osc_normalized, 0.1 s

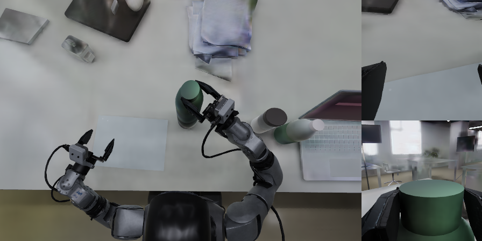R 333 -12 337, 58 77 25, 80 -60 0, 55. L 231 285 159, 90 -36 -27, -36 -93 5, 80. Camera 146 7 850, 21 1 -98, 2 -100 -1

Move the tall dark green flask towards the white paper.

[-0.004, -0.002, 0.021, 0.010, -0.016, 0.005, -1.00, 0.000, 0.000, 0.000, 0.000, 0.000, 0.000, -1.00]
